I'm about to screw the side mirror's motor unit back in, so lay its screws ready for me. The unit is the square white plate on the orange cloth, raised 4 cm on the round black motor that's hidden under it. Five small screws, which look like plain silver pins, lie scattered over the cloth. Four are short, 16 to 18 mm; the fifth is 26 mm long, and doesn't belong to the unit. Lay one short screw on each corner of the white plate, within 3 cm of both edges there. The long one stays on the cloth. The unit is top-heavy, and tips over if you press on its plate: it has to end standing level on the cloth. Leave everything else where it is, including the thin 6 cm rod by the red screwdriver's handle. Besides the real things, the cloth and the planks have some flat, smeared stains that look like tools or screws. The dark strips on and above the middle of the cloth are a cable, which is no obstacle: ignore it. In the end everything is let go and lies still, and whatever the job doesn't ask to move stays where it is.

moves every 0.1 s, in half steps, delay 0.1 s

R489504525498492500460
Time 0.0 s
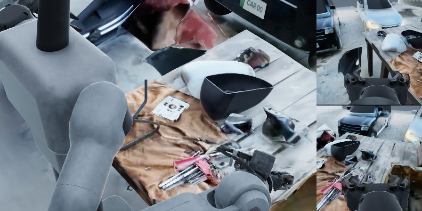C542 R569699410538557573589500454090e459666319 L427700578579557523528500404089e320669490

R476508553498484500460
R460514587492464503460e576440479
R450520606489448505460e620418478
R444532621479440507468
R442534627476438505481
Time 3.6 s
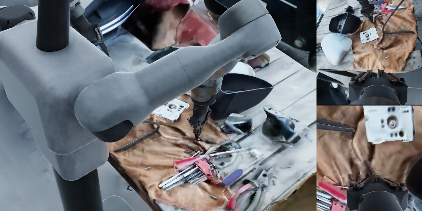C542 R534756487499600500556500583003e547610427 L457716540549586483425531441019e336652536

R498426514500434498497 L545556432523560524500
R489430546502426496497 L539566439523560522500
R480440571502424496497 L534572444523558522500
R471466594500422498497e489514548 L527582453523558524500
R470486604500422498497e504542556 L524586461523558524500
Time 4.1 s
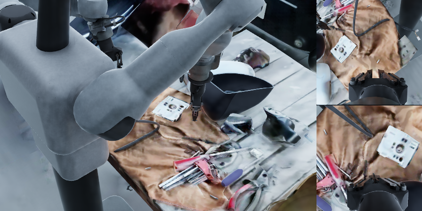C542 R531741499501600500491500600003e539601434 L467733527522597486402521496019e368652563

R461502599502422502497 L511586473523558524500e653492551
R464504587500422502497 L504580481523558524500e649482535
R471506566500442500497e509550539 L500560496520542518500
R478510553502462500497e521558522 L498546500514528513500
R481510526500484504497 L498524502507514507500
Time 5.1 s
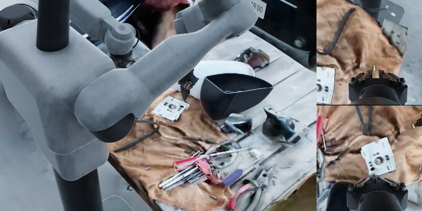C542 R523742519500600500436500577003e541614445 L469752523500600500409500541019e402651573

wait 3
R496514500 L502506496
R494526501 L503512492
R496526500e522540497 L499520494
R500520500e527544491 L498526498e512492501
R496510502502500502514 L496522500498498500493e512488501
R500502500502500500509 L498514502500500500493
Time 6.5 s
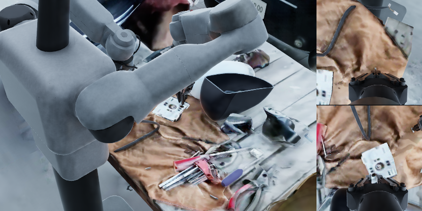C542 R518742511500600500441500581017e548619437 L470757522500600500409500541000e405648573

R451494389500514500500 L498468500500504500500
R448498381500514500500 L504444498500510500500e498458498
R448498381500514502500e520498425 L514428496500514498500e502446498
R448498383500514502500e520504425 L541432487502516500500
R446498385500516502500 L566442476502518500500
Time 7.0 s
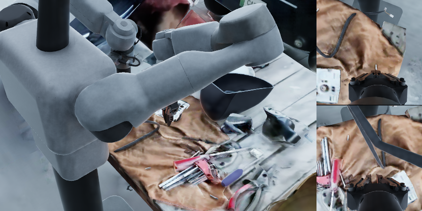C542 R506742482501600500454500589017e552616421 L472744520499600499413499549000e410641572

R446500385500514502500 L591464469502518498500
R446504383500514502500 L597484469502516498500e606470480
R452522399500516502500 L589496470500518498500e602470474
R458538414498514502500 L580498477502516500500
R474548447498510502500 L558504483502510500500
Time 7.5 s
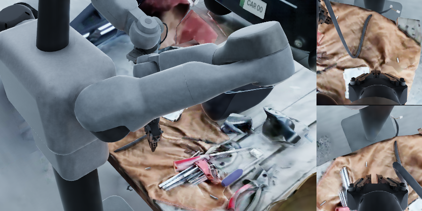C542 R494745458501600501467499595017e555619410 L494740512500600500422500562000e430635568

R485550474498506502500 L547504487500508500500
R495532491 L521504493
R497512494 L508500497e509490495
Le502490498
hold
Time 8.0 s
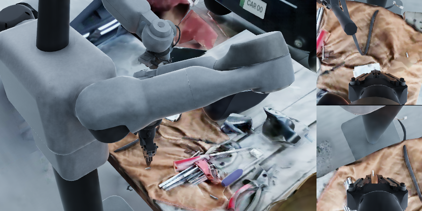C542 R492752454499600500470500595017e556624412 L500740510500600500424500565000e437634566

hold
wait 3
L475500511500496500518
L450500522500492500518
L415502534500484500515
L394502540500478500500
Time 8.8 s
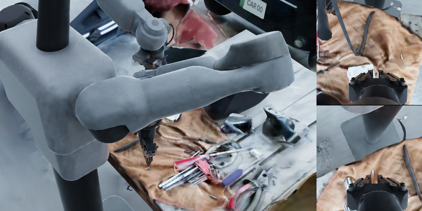C542 R492752454500600500470500595017e556624412 L490740514500600500420500560017e428634568

L382518542500476500500e380496522
L386534539500474500500e379506514
L426552523498480502500
L470562503498486500500
L492538499500494500500
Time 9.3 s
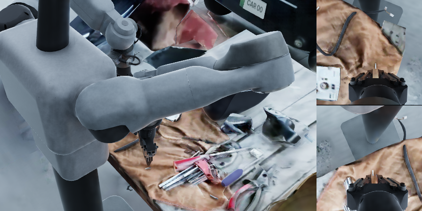C542 R492752454500600500470500595017e556624412 L470750522501600500410501543017e408636572

L492514499
hold
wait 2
L504512500
L504526500
L500530500
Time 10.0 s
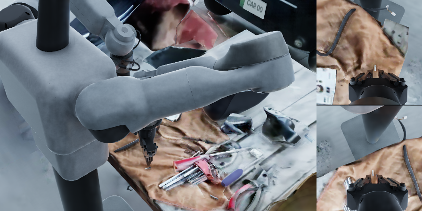C542 R492752454500600500470500595017e556624412 L470754522501600500410500543017e409639572

L498528500
L500520500500498500494
L498516500500498500494
L498510500500500500484
L496510502500500502487
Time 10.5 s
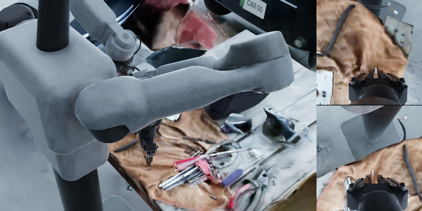C542 R492752454500600500470500595017e556624412 L470758522502600500410501543006e411641572

L494508503500500502495
L494506503
L494484503
L494462501500504502500
L513432494500512500498
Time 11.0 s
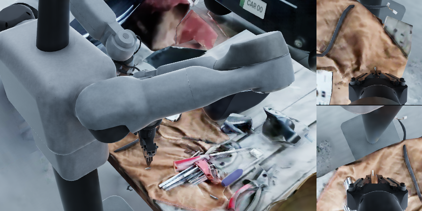C542 R492752454500600500470500595017e556624412 L469755522500600500410500544004e413639572

L531414488500518498498
L575432473502520498498
L608456459502520498498
L616478458500520498498
L607494464500518500498
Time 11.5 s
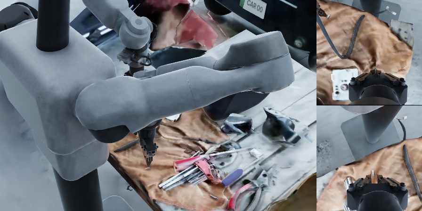C542 R492752454500600500470500595017e556624412 L487741514500600500419500559004e425632569

L581504472500514500498
L560506481500508498498
L529504491
L511500495e511494493
Le506492495
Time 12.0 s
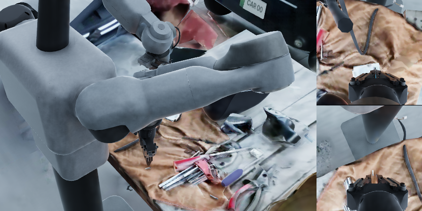C542 R492752454500600500470500595017e556624412 L500742510500600500424500565004e439633564

hold
hold
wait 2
R500514500500498500500 L500508500
R500526498500496500500 L500516500
R500530496 L500520500
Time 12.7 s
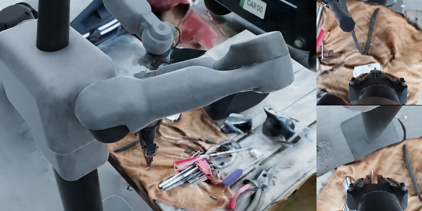C542 R493754455500600501469499595017e556625413 L500743510501600500424501565004e440632564

R498528496 L498518500
R500522498498500500493 L498510500500500502514
R498516496498500500493e498502518 L498504500500500500510
R500510500500500500484e496498517 L499490506500502500512
R498510502500498500487 L497480510500504500506
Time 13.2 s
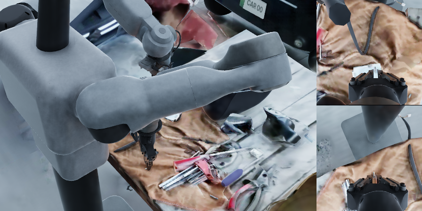C542 R493758454500600500468500595006e557627417 L500744510500600500424500565014e440633564

R500506500502500500494 L496478533500510500500
L492484549500516500500
R500500500500500500504 L500500500500500500500
L500500500500500500500
R500498500 L496498504500508500500
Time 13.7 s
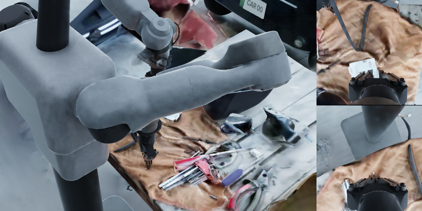C542 R493758454501600501468500595004e557627417 L499742514500600499429500571017e436631566

L500496514
hold
hold
hold
R500500500500500500496 L497498512500502500500
L495496525500504500500
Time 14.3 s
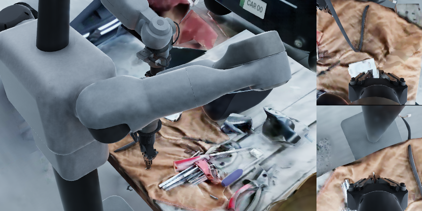C542 R493758454501600500468500595003e556626416 L499741516500600500430500572017e433631566

R500476500 L493498545500510500500
R500454502 L493500557500514500500
R509428525 L490500572500514500500
R519414544 L489500578500516500500
R541434594 L490500584500516500500
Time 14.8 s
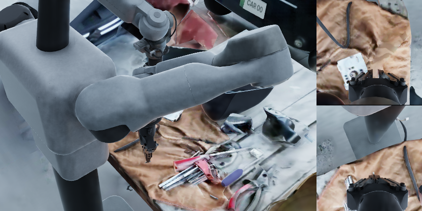C542 R493745456500600498467502594003e555620414 L497741531500600499441500581017e424631569

R557462630e486472532 L490502584500514500500
R561484644504500500497 L489508582502514500500
R560496640 L487516580502516500500
R555502627 L489532562500516500500
R547504613 L489548546498514500500
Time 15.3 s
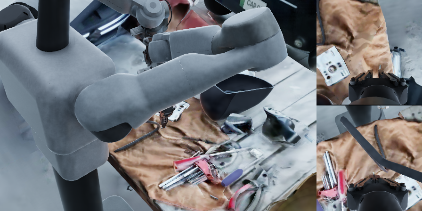C542 R508740489500600501467499594003e552616422 L495744551501600501455500589017e415633571

R534506587 L492548519498512502500e508506501
R523508564 L495538507500506502500e520492496
R510508531 L498518504
R501504510 L498506504
hold
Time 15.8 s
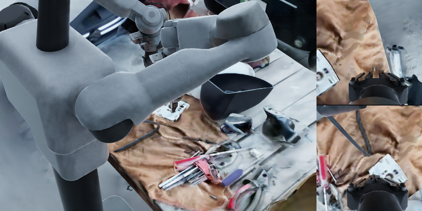C542 R513741502500600501467499594003e550619432 L493751553500600500460500592017e416635571

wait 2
R496514500 L502512500
R496526504 L504526498
R498526504 L500530496
R500520500 L498528498e524488495
R502510500500498500514 L498522500498500500494e525476493
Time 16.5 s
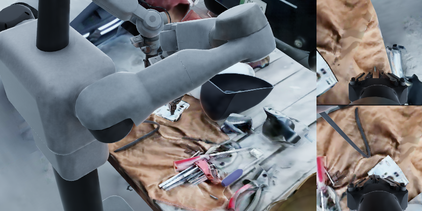C542 R512745503500600501467499594003e550620433 L494756552500600499460501592017e418636571

R502504500500498500509 L497514506500502502494
R504490500500500500512 L499510506502500500485
R504478500500500500507e505500487 L496508504502500500488
R506460495500500500537e505490477 L494508501500500502495e519476492
R505450493502502500534 L494506501e523468489
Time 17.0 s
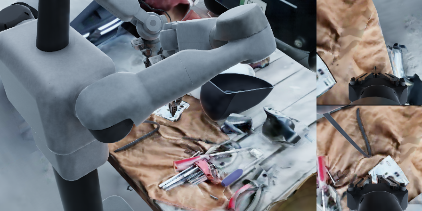C542 R513742502500600500466500594026e550619431 L495758553501600500461500592002e421632570

R510444481502502500523 L492484501
R515440472502500500507 L492464501
R522444461 L505434491500502500499
R525448453 L514416480500504500499e503426475
R526458445 L540430443502506498499e544426465
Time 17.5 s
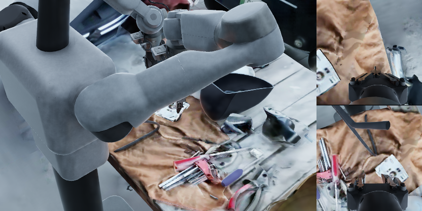C542 R516728494500600500466500594049e551614418 L495746551500600499461501592002e425623566

R528466442 L556454413502506500499
R528476442 L555482403500508502499
R528482446 L558492413500508498499
R521490457e492484449 L543502433
R516494468e490482463 L530506450
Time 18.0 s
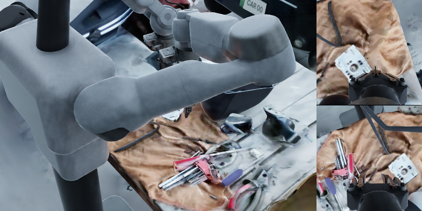C542 R522723481499600500466499594049e552611403 L509741529500600499466501594002e439614558

R510496483 L515504476
R503498494 L505502491
hold
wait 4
L500508500
L500518500
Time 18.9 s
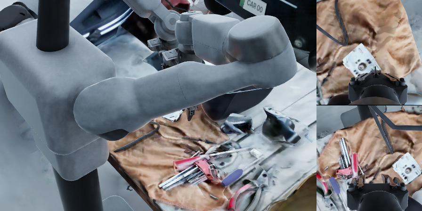C542 R523722479500600501466499594049e551609399 L511742526500600500466501594003e443615556

L498520498
L498518498
L498510500500502502514
L498504500500502502511
L496476502500500500513
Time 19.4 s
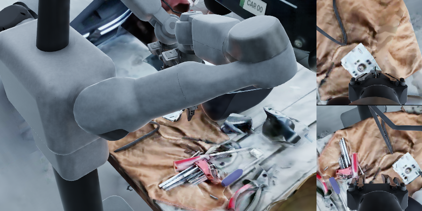C542 R523722479500600501466499594049e551609399 L511745526500600500466500594012e442615557

L492450503500500500507
L472420521502500500536
L453406532502502500534
L427420551502502500523
L408440559500500500506
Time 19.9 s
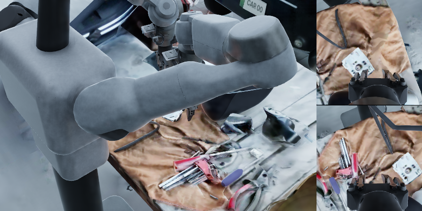C542 R523722479500600501466499594049e551609399 L502727533500600500467500594049e430607558

L415466552
L438482537
L466494518e464490498
L487498506e491488493
hold
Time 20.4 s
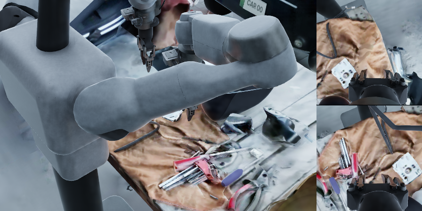C542 R523722479500600501466499594049e551609399 L489722541500600500466500594050e411604561

hold
hold
hold
hold
hold
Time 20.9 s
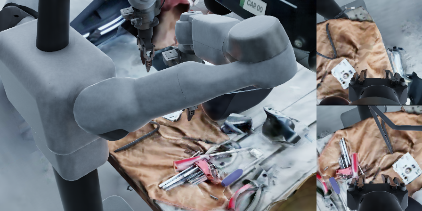C542 R523722479500600501466499594049e551609399 L488722541500600500466500594050e411604560

hold
hold
hold
hold
hold
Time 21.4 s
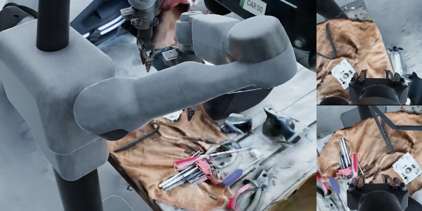C542 R523722479500600501466499594049e551609399 L488722541500600500466500594050e411604560

hold
hold
hold
hold
hold
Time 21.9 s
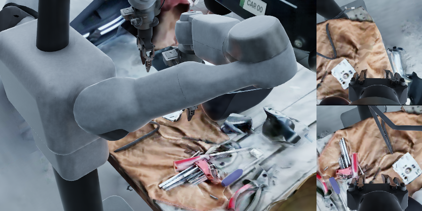C542 R523722479500600501466499594049e551609399 L488722541500600500466500594050e411604560

done
